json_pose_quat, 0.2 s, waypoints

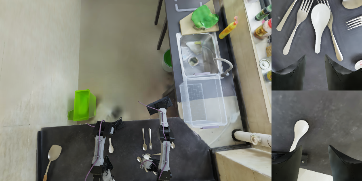R 203 -349 133, 22 2 -98, 13 -99 0, 49. L 386 -16 96, -19 -31 -93, -77 64 -6, 34. Camera -5 -1 1348, -16 7 -99, 41 91 0
{"right": {"position": [0.203, -0.349, 0.133], "rotation": [0.005, -0.992, -0.063, -0.109], "gripper": 0.049}, "left": {"position": [0.386, -0.016, 0.096], "rotation": [0.153, 0.414, -0.891, 0.103], "gripper": 0.034}}

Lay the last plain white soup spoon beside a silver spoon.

{"left": {"position": [0.392, -0.011, 0.093], "rotation": [0.157, 0.391, -0.901, 0.102]}}
